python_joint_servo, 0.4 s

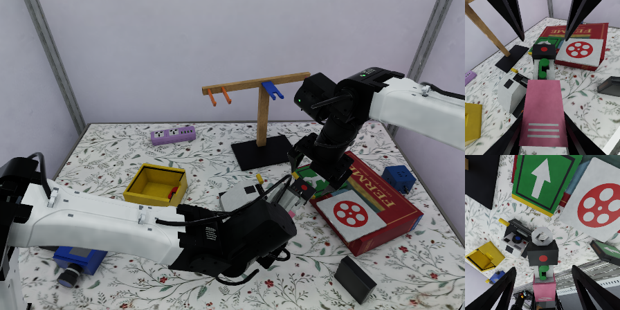R joints 38 103 98 -72 -4 79, 296 -158 179, 14 18 -97, -64 -73 -23, 77. L joints -78 110 79 -14 -38 -15, 203 -65 139, 72 -41 -56, -62 -75 -24, 50. Camera -166 0 647, 76 2 -65, 1 -100 -1
right.servo_j([0.656, 1.800, 1.714, -1.264, -0.065, 1.383])
right.gripper.move(0.077)
left.servo_j([-1.362, 1.925, 1.370, -0.241, -0.668, -0.269])
left.gripper.move(0.050)

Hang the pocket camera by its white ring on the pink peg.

right.servo_j([0.665, 1.790, 1.589, -1.118, -0.059, 1.396])
right.gripper.move(0.078)
left.gripper.move(0.035)
